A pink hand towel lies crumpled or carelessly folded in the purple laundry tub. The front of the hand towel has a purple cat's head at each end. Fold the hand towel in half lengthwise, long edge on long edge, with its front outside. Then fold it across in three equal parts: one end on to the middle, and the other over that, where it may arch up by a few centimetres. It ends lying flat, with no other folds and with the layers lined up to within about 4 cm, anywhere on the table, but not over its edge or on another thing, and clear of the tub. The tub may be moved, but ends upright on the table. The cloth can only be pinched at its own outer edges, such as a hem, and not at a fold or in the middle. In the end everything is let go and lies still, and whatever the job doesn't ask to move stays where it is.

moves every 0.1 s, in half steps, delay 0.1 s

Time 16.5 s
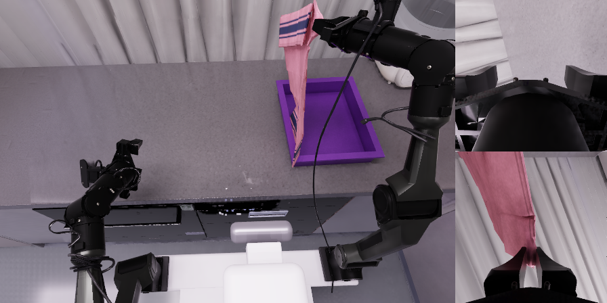C560 R542581375440525576422461452011 L434652338514555582486583447086

R412446450504508540490 L529442541481490419500
R410448449509508540490 L533440540479492420500
R410448449513502539490 L535440539479494420495
R409448452517500537490 L540436536479496420495
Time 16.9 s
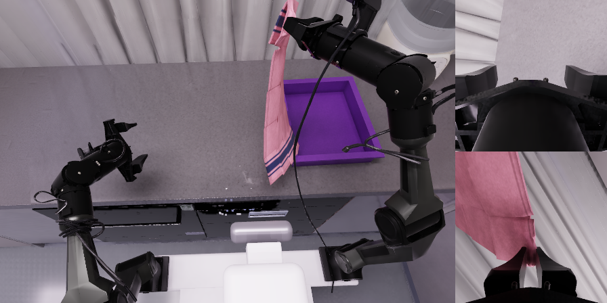C560 R522574363437510577433442453011 L435646349530558576529571435084

R413448454520496535490 L542434532479500423500
R416450455523494532490 L543432529480504425500
R441458467522496526490 L541440516487508439500
R459462477520498520490 L542444502491510453500
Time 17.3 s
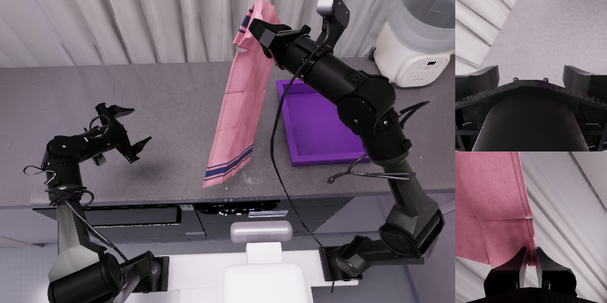C560 R507569356433496574446434448011 L436642357543555572551550431081

R483470489517502511490 L540450488498510468500
R498478497514502503490 L539454479502512477500
R502486503513504499490 L537456476504512483500
R503488505512504497490 L537458476505512485500
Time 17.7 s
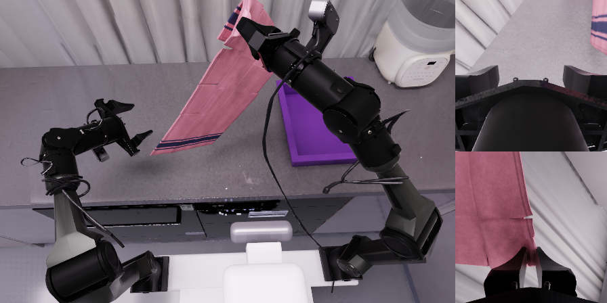C560 R503566353433489573451432445011 L436641359548553570557541429081

R503488505511504498490 L537458476505512485500
R503490505512504497490 L537458476505512485500
R503490505511504498490 L532464477504510488500
R503496505508504497490 L524472482505508492500
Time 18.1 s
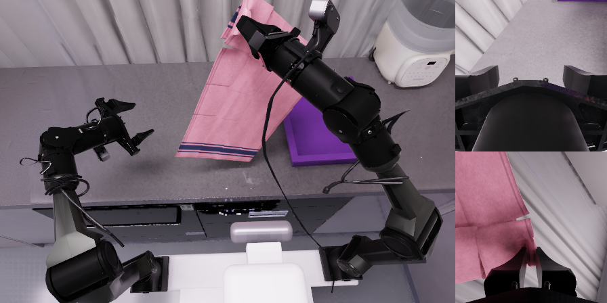C560 R503565353433487573451434443011 L439638358553550569557539428081

R503500505 L516484487502504496500
R500504504 L506494494
L502498499
hold
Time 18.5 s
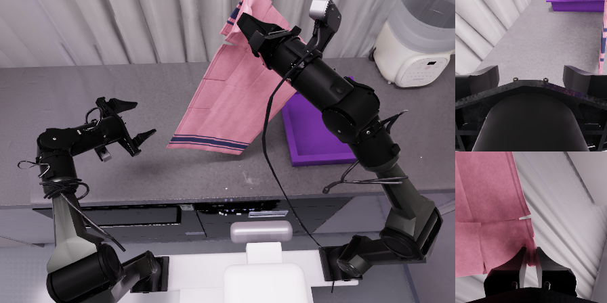C560 R504565353434486573450436442011 L440636356554548569557539427081

hold
hold
hold
hold
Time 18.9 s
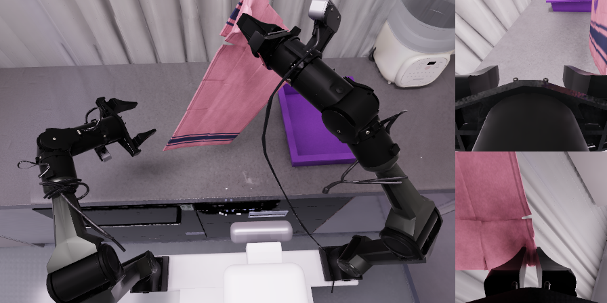C560 R504565354434486574450436442011 L440636356555548569557539427081

hold
hold
hold
hold
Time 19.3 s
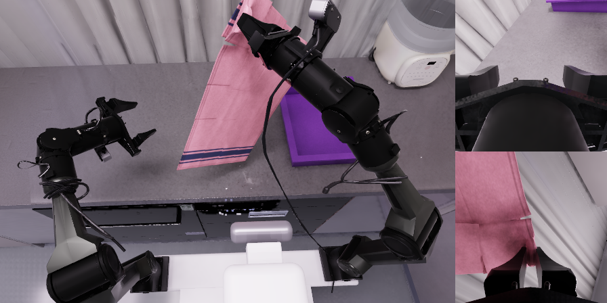C560 R504565354434486574450436442011 L440636356555548569557539428081

hold
hold
hold
hold
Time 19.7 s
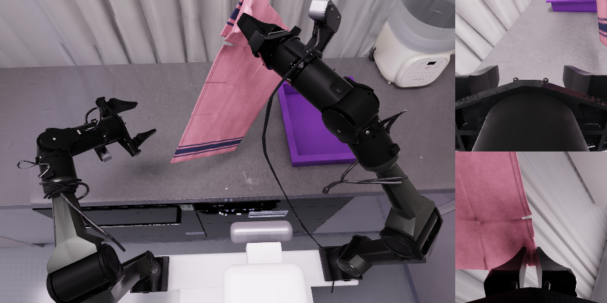C560 R504565354434486574450436442011 L440636356554548569557539428081

hold
hold
hold
hold
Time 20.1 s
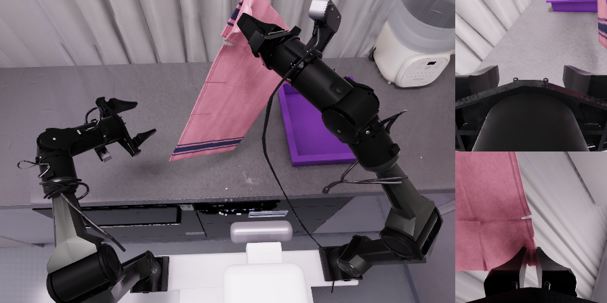C560 R504565354434486574450436442011 L440636356554548569557539428081

hold
hold
hold
hold
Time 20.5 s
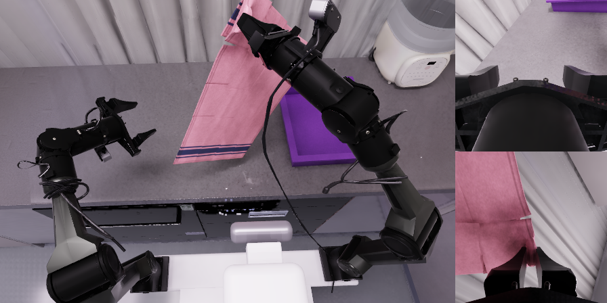C560 R504565354434486574450436442011 L440636356554548569557539428081

hold
hold
hold
hold
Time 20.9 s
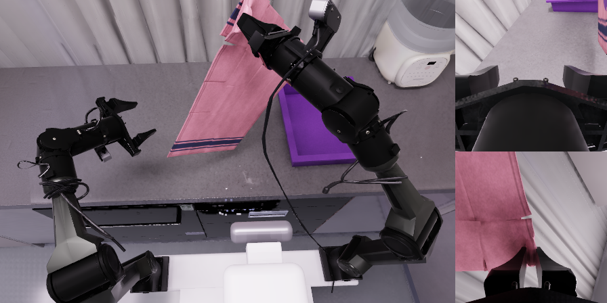C560 R504565354434486574450436442011 L440636356554548569557539428081

hold
hold
hold
hold
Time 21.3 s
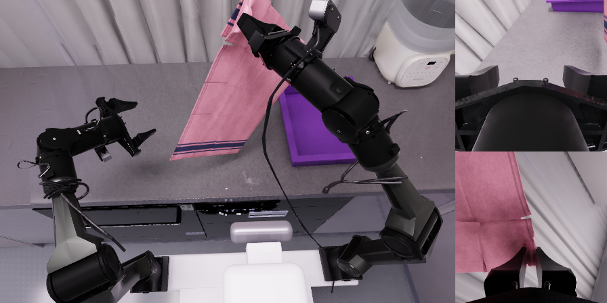C560 R504565354434486574450436442011 L440636356554548569557539428081

hold
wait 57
L508500483497498499500
L515500469495496496500
L535500429490490492500
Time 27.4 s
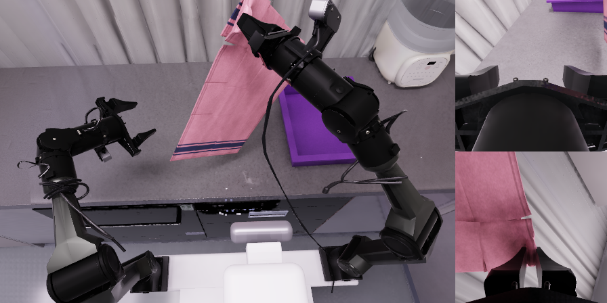C560 R504565354434486574450436442011 L441636356554548569558538428081

L554502396485484488500
L568506380484484486500
L570510381486484485500
L571528425487492487500
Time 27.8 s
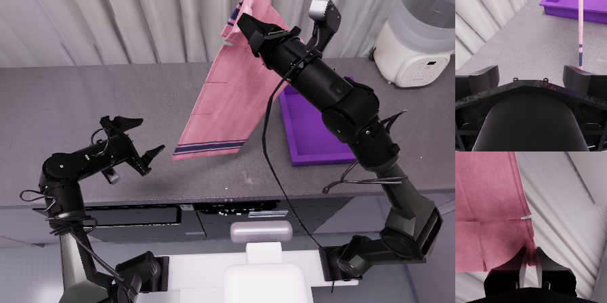C560 R504565354434486574450436442011 L450634339552549570565531431081

L568542468488498489500
L563554512491502494500
L558562538493500497500
L543552541
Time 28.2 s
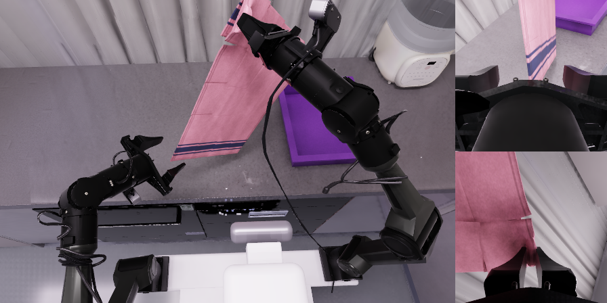C560 R504565354434486574450436442011 L464639331556549567565524428081

L528544539
L511528528498496504460
L500520522499496503460
L494514516500498504460
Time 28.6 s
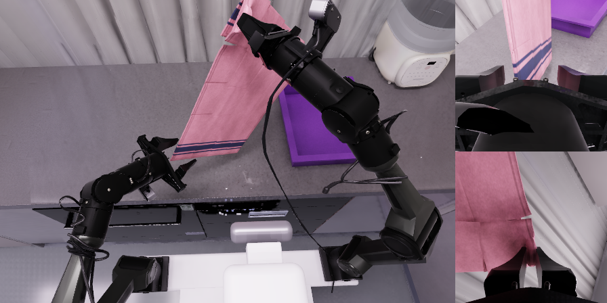C560 R504565354434486574450436442011 L469643335557549566565522428048

L493514514500498504460
L494512513500498504464
L493512512500496504482
L493510512500498504490
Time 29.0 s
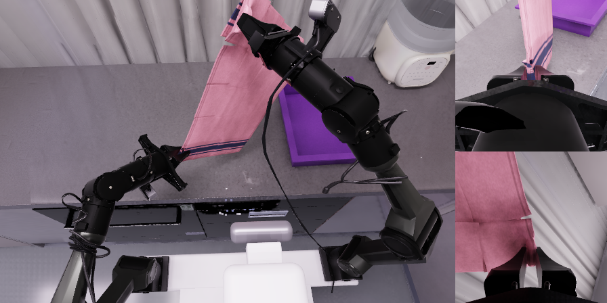C560 R504565354434486574450436442011 L469644335557550566565522427010

L494508509499498503490
L497504502499500503490
hold
hold
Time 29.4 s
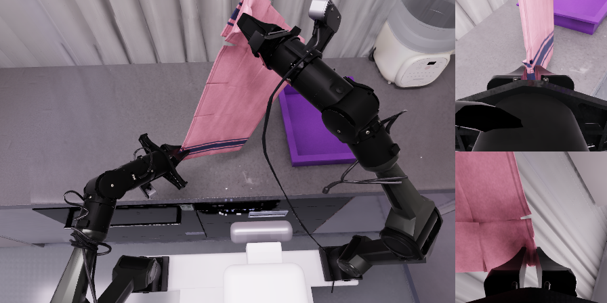C560 R504565354434486574450436442011 L468645337556551566565522428010

hold
hold
hold
hold
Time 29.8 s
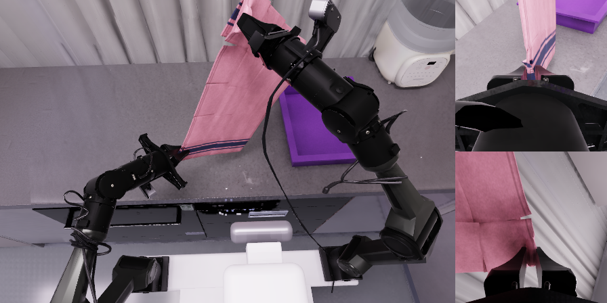C560 R504565354434486574450436442011 L468646337555551566565523428010

hold
hold
R507510503491502501490 L486490504508498509490
R515522505483504504490 L472480511514496517490
R533550510462510508490 L434454524529492541490
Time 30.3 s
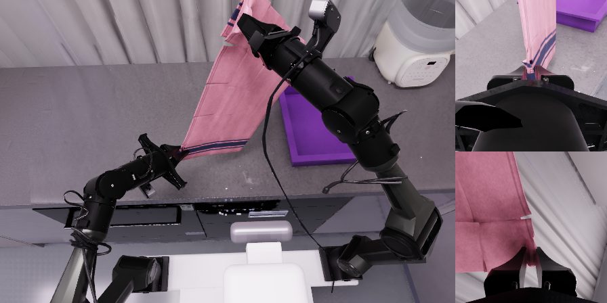C560 R504566354434487574450434444011 L467646337554552566565525428010

R549570513447518510490 L405430533543490558490
R560588516434526516490 L386410541546490575490
R563600516428534518490 L381400544546490585490
R550616515425540520490 L388388549542490590490
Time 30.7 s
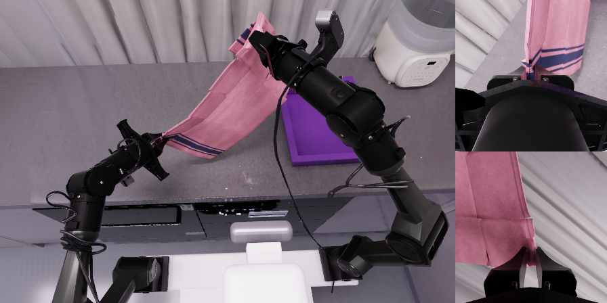C560 R511578357443507582450418472011 L453635343535550579555557439010

R539628513423546521490 L394384554540492591490
R521638510429546522490 L409374559537494593490
R506648513434544519490 L419364559535496594490
R480654513442524521490 L442356561533496595490
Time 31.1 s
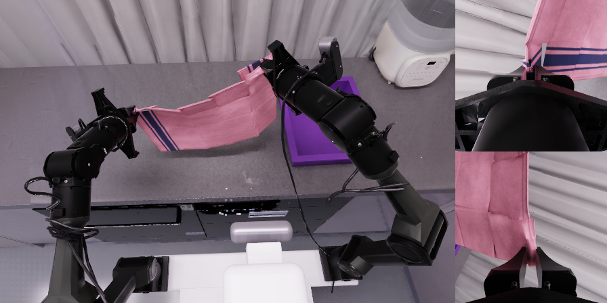C560 R516597357459535584461410519011 L437618352511545589522586454010

R463656510450506525490 L461352561534498597490
R447648503457490537490 L480350558535496594490
R439632494463484550490 L491348556535492591490
R452594481474486548514 L503358546533490581490
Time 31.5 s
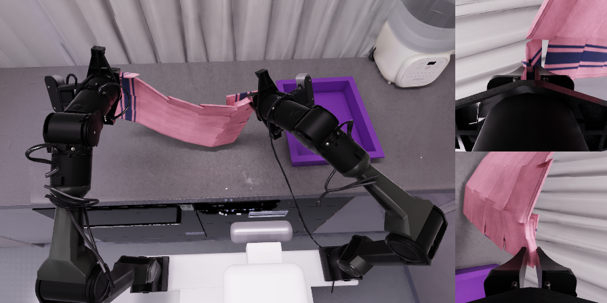C560 R509624359456552573476415546011 L433599364494534594479591465010

R464568471479488542511 L511368536533488574490
R484536458487490525534 L518386524531490563490
R496516450495490510526 L521396515529490555490
R496516446507484486529 L519406504528492546490
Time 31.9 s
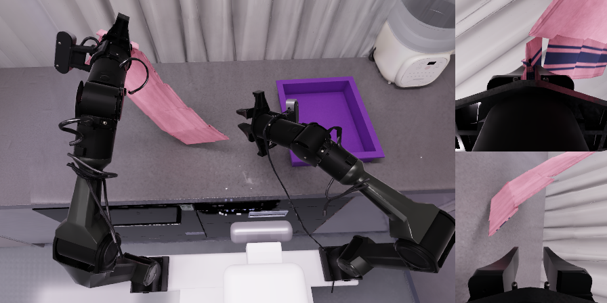C560 R504637354441550563490418556045 L439585376483520596447581474010

R487524444516478466516 L514410496526490540490
R477540450529470438512 L506416487526492533490
R473556455538466418505 L500420481525492527490
R472564464546466406506 L496424479524490525490
